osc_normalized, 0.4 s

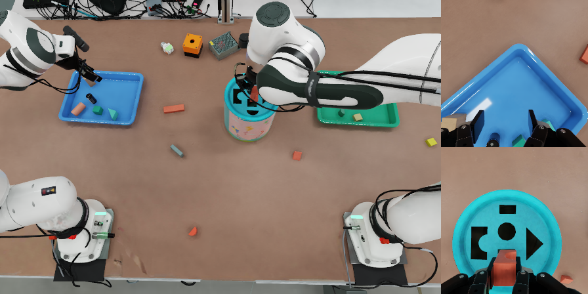R 400 -92 261, 13 0 -99, 1 -100 1, 29. L 543 530 155, 17 -29 -94, -73 -68 8, 63. Camera -98 3 1024, 36 2 -93, 1 -100 -2

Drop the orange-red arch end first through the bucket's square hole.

[-0.001, 0.000, -0.026, 0.003, 0.001, 0.001, 1.00, 0.070, 0.335, -0.105, -0.009, -0.088, -0.052, -0.39]
